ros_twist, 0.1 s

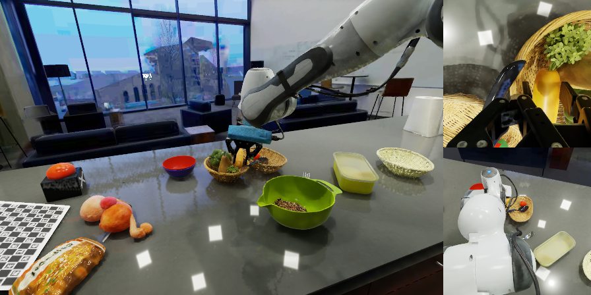R 693 275 80, 24 7 -97, 46 87 17, 38. Camera 3 588 416, 89 -31 -35, -34 -94 -4

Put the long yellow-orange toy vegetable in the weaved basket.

twist: {linear: {x: -0.002, y: -0.001, z: -0.010}, angular: {x: 0.00, y: 0.00, z: 0.00}}
gripper: {position: 0.038}
